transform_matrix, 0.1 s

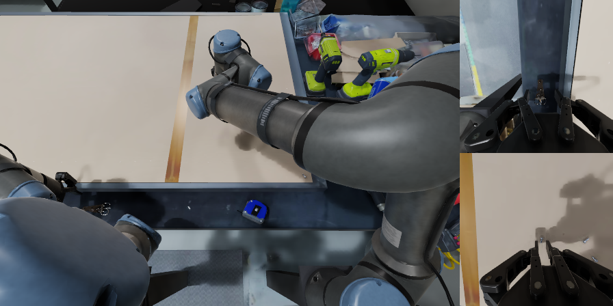R 608 -7 30, 0 0 -100, 17 -99 0, 20. L 256 474 30, 0 0 -100, 100 0 0, 60. Camera 88 -11 692, 46 -1 -89, 0 -100 1
right matrix: 0.986 0.168 -0.002 0.608 0.168 -0.986 0.002 -0.007 -0.002 -0.002 -1.000 0.030; gripper: 0.020
left matrix: -0.001 1.000 0.001 0.256 1.000 0.001 0.004 0.474 0.004 0.001 -1.000 0.030; gripper: 0.060

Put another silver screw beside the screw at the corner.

right matrix: 0.988 0.154 -0.002 0.612 0.154 -0.988 0.002 -0.007 -0.002 -0.002 -1.000 0.025
left matrix: -0.001 1.000 0.002 0.256 1.000 0.001 0.003 0.474 0.003 0.002 -1.000 0.030
